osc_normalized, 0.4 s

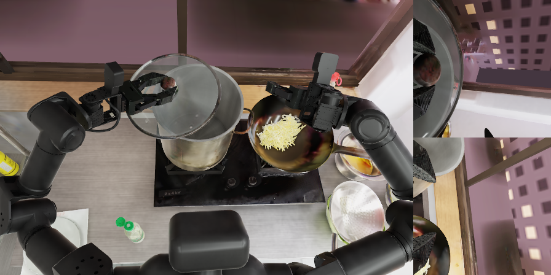R 556 -259 624, 77 13 -62, 0 -98 -19, 74. L 563 81 614, 57 -79 -25, -80 -59 4, 46. Camera 0 37 1347, 46 -7 -89, -3 -100 7

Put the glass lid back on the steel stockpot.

[0.000, 0.000, 0.000, 0.000, 0.000, 0.000, -0.59, 0.047, -0.396, -0.064, 0.109, 0.066, 0.040, 0.97]
